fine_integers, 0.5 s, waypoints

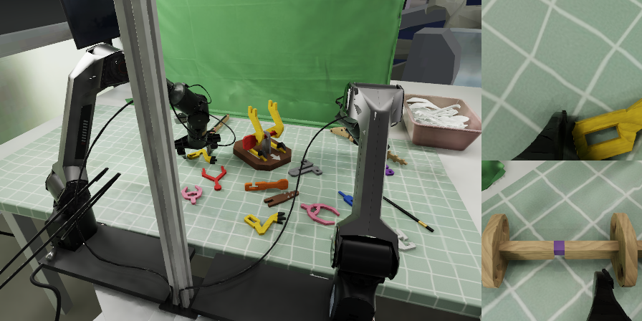R 556 -360 36, 55 -43 -71, -63 -78 -1, 33. L 397 186 13, 43 29 -86, 57 -82 1, 74. Camera -390 -207 531, 81 25 -54, 29 -96 0
55630,-36029,3569,25469,-9053,10518,3332,39746,18631,1307,-27550,-8709,-7726,7423

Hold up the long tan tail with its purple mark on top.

56347,-36906,1991,25456,-9089,10558,3210,39763,18621,1328,-27546,-8738,-7724,7556
